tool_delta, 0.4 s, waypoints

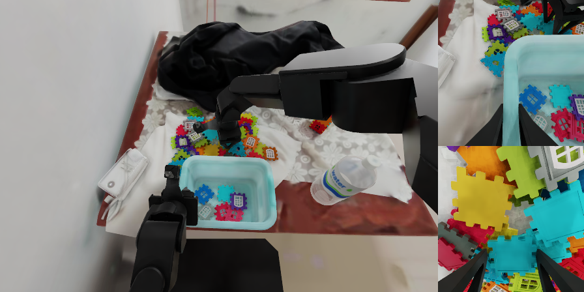R 32 575 354, 0 100 -4, -19 4 98, 57. L -89 489 146, 3 71 70, 100 0 -4, 16. Base. Camera 609, 1 87 50, 100 -1 0

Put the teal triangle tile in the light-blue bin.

R500500500499500499490 L500500500501501500495 B500500500
